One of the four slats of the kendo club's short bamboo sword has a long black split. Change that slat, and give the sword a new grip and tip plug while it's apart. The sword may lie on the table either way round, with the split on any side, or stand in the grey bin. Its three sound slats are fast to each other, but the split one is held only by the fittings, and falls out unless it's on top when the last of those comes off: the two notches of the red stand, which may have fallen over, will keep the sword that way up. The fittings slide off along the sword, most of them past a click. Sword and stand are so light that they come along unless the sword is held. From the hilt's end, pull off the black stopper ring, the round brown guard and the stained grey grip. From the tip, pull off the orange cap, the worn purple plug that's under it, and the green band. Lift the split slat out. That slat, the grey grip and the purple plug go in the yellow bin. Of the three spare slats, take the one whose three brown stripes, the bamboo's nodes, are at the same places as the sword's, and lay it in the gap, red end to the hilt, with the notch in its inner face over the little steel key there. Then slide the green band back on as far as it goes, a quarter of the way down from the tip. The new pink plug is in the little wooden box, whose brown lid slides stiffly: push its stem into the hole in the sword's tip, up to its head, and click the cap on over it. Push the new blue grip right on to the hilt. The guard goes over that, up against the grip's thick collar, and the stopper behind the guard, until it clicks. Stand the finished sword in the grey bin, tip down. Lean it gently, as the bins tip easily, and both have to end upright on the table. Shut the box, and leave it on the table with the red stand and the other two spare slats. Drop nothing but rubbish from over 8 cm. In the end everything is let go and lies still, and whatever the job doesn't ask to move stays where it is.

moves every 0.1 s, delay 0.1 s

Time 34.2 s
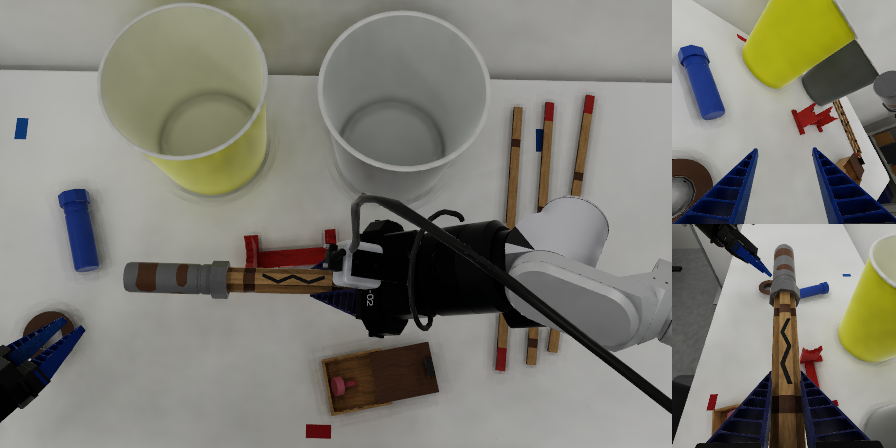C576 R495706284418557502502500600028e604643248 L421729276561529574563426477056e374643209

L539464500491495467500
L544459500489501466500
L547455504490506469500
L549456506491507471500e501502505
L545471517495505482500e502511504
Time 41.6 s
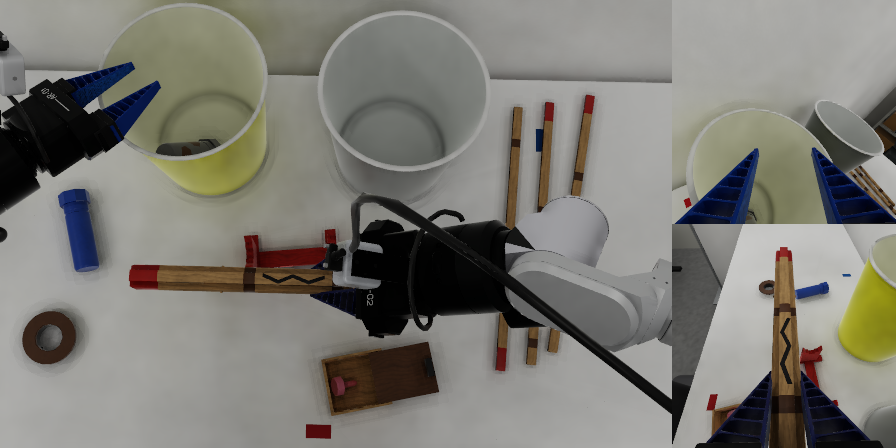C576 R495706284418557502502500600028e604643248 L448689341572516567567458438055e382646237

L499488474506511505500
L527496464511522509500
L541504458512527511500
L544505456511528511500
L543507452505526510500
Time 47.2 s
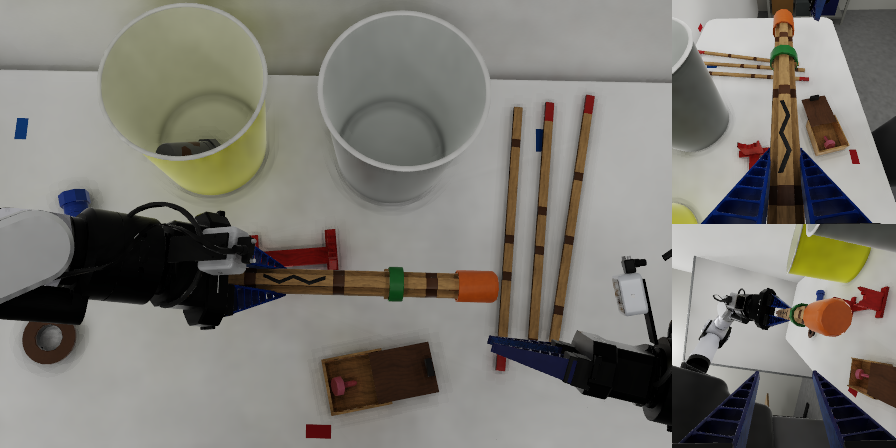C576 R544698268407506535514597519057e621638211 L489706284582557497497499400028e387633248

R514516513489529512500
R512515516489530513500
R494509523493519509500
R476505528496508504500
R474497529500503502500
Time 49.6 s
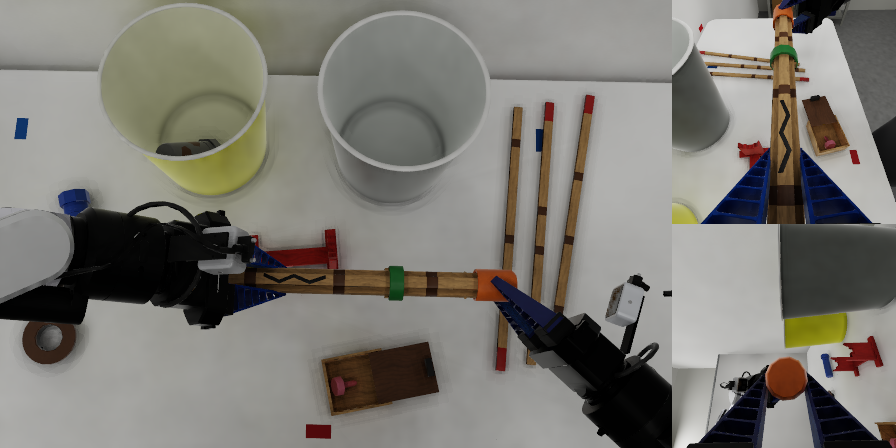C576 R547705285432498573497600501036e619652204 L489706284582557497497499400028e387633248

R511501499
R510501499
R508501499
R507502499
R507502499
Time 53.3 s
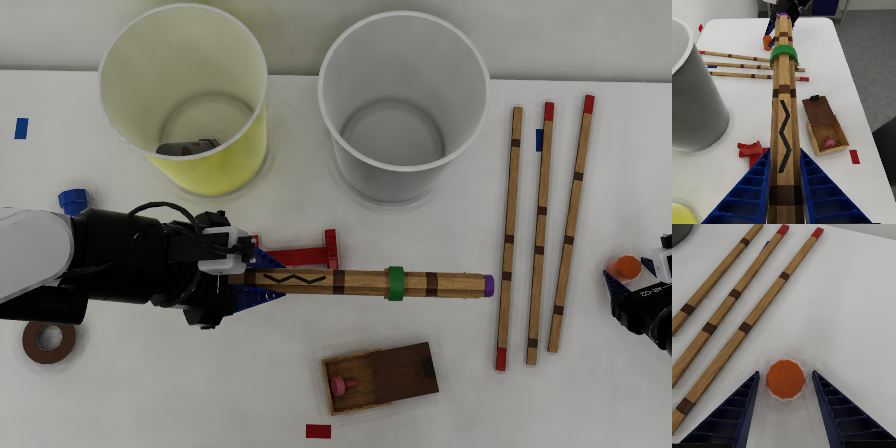C576 R605754299477570568595500532057e619649211 L489706284582557497497499400028e387633248

hold
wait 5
R500486500
R500472500
R493464503501503511490
R483463505501506523490
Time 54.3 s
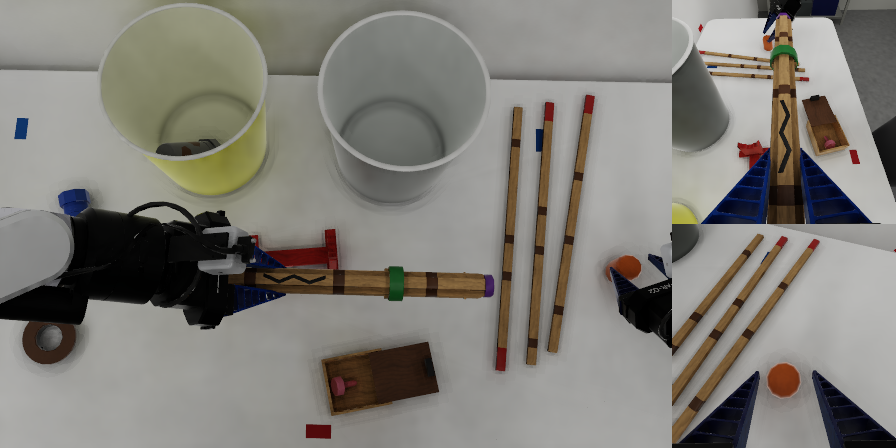C576 R604747299476569568595503531055e620644211 L489706284582557497497499400028e387633248

R481464507501508528493
R483465509501509530500
R480467504500508532500
R478468500499508532500
R472469490497506532500
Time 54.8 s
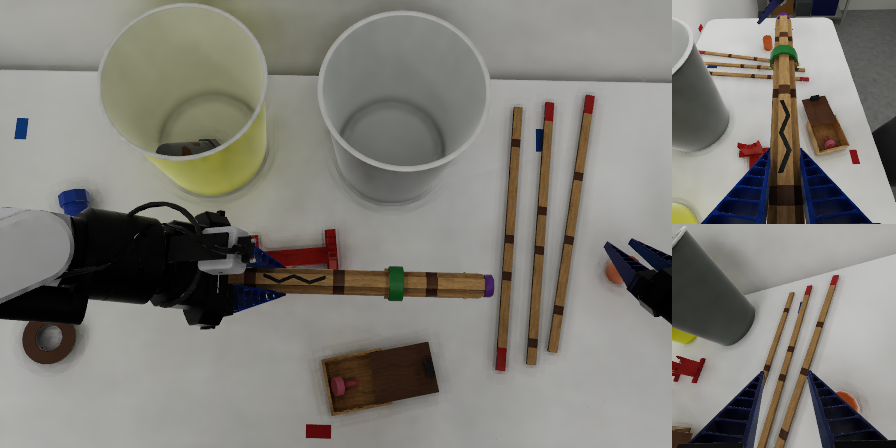C576 R593729302454548575583553518047e621641208 L489706284582557497497499400028e387633248

R467470483496505533500
R462474471495502532500
R458476463494500531500
R458478458493499530500
R458479457493499529500
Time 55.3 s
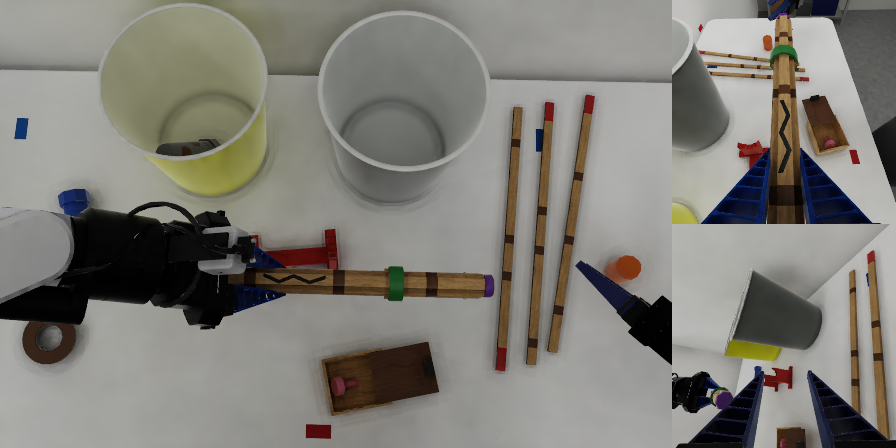C576 R574714290437521575541591509047e621642203 L489706284582557497497499400028e387633248

R456480459493499529500
R453480463493499529500
R457487490496499518500
R461494515498500507500
R470495524
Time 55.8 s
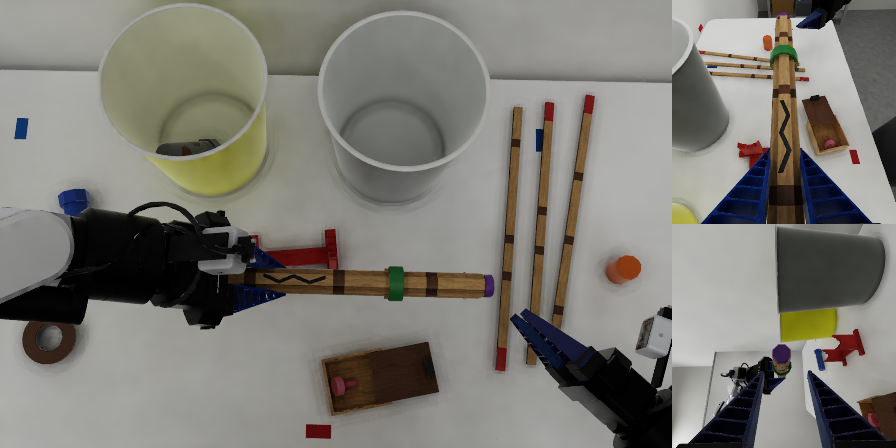C576 R552706277432500573500600500047e619649197 L489706284582557497497499400028e387633248

R477496520
R489498511
R496498504
hold
hold
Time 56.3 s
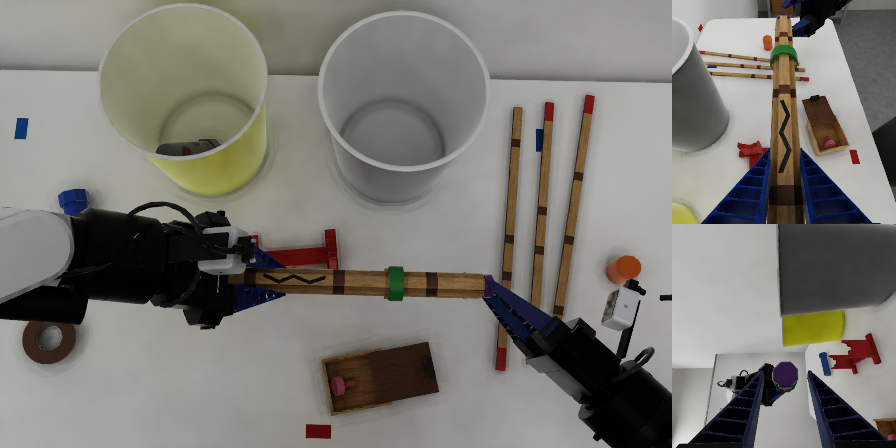C576 R545705284432499573499600500047e618653199 L489706284582557497497499400028e387633248

R500499501500500500466
R500499501500500500466
R500499501500500500479
R500500500500500500489
R500500500500500500489
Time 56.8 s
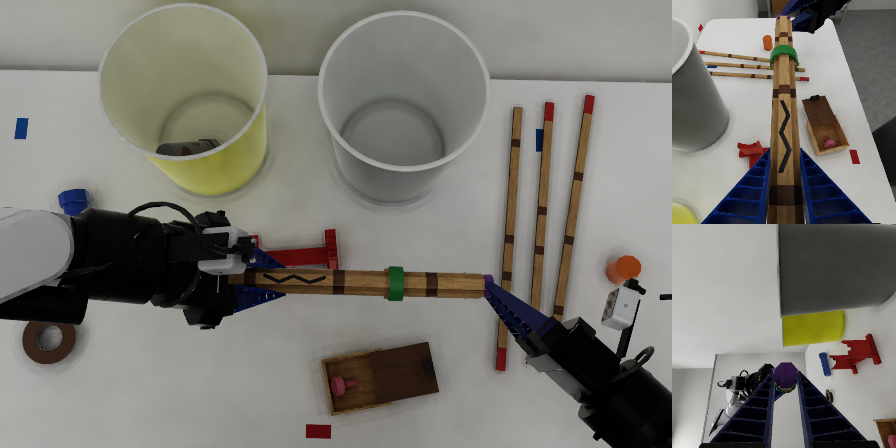C576 R545705284432499573499600500024e618653199 L489706284582557497497499400028e387633248

R500500500500500500489
R505500500
R510500500
R513500500
R513501500
R511501500
R509501500
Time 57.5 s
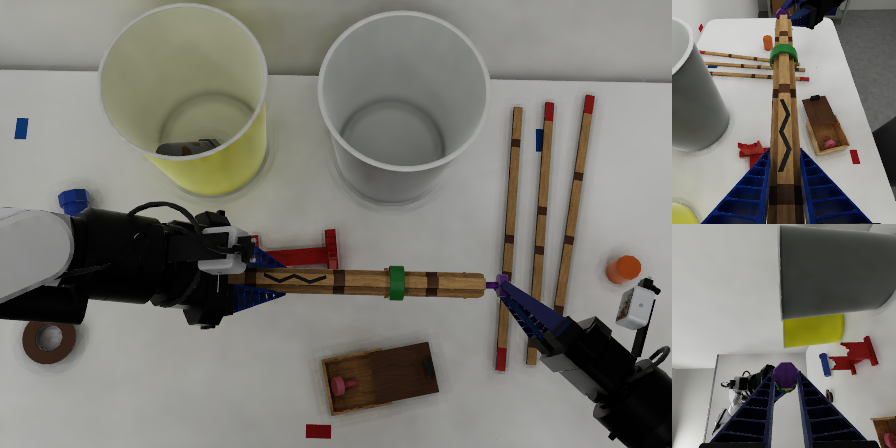C576 R549705284432499573498600500024e618652200 L489706284582557497497499400028e387633248

R508501499
R507501499
R507501499
R507501499
R505501499
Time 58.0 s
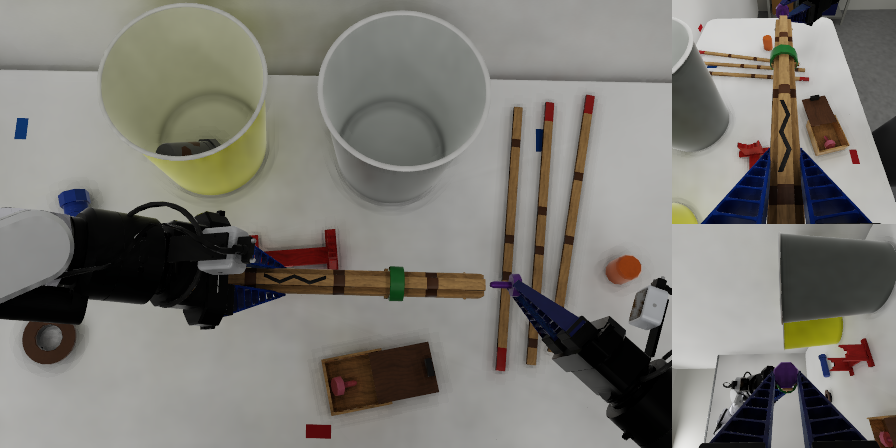C576 R553705284432499573498600500024e619651200 L489706284582557497497499400028e387633248

R503501499
hold
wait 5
R506501500
R512501500
R498494520495502498490
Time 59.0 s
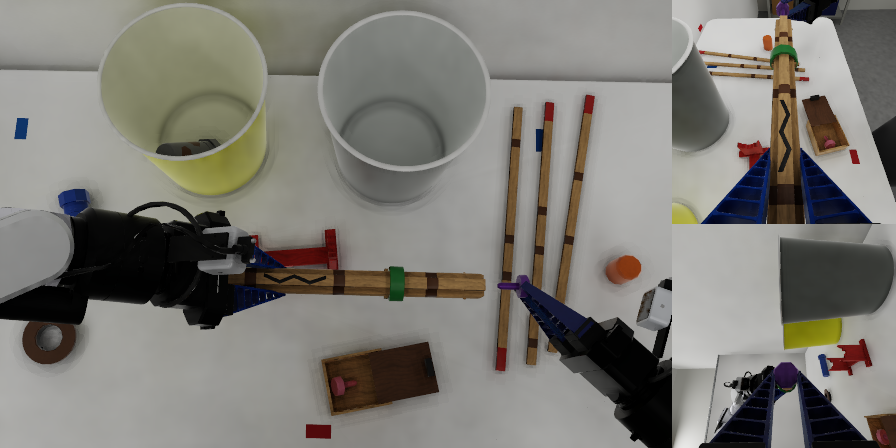C576 R556705284432499573498600500024e619650200 L489706284582557497497499400028e387633248

R481487540490505496490
R468476550489505496490
R464476550488505496490
R463475552489505496490
R462475552489504496490
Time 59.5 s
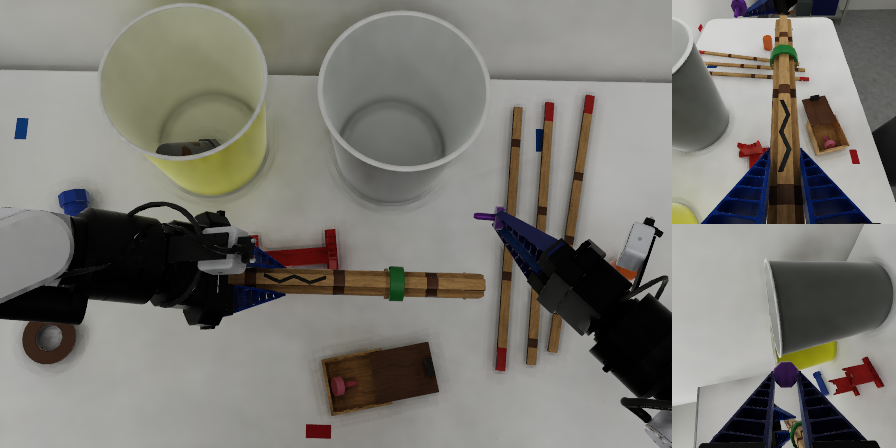C576 R546699305441520578505598479024e620646208 L489706284582557497497499400028e387633248

R460474550492501492490
R457472547495498489490
R455475534503489484490
R454478523511481479490
R459489510514478476490
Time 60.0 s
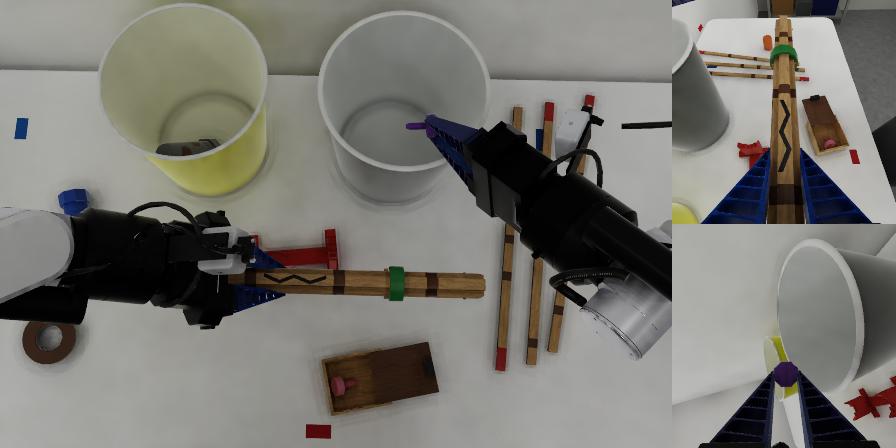C576 R526689327442538572528592474025e613655227 L489706284582557497497499400028e387633248

R461491503515477478490
R456496503517477480490
R450497506518477481490
R442499508518479483490
R438500513520481486490
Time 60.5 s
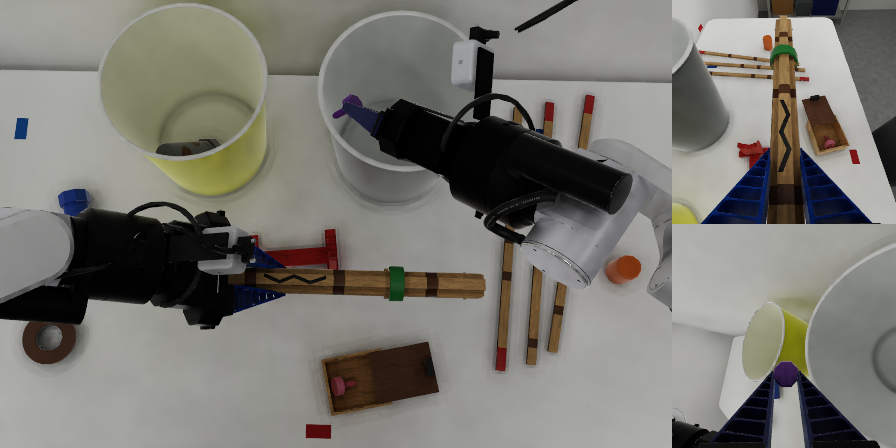C576 R503686331432544558564575519025e602648248 L489706284582557497497499400028e387633248

R435503514520481488490
R436504515518482488490
R439507516517485490490
R440512515516486491490
R456524513509491494490
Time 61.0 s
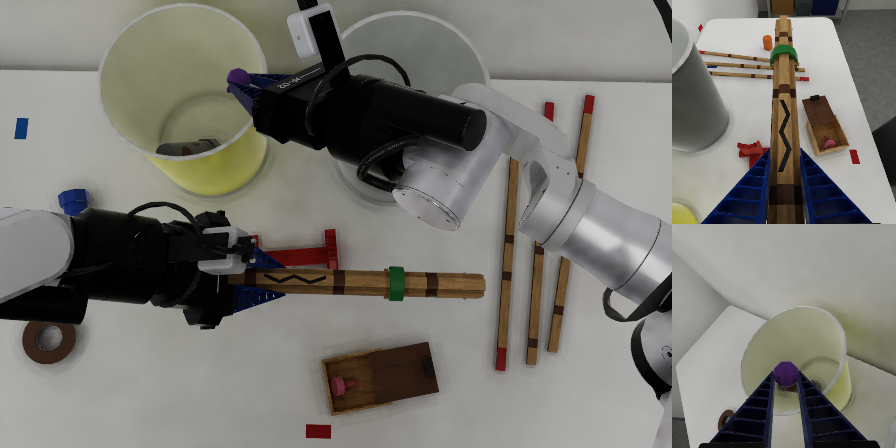C576 R471687339423541550564545562025e579651265 L489706284582557497497499400028e387633248

R471528512504496497490
R489521507
R496508501
hold
hold
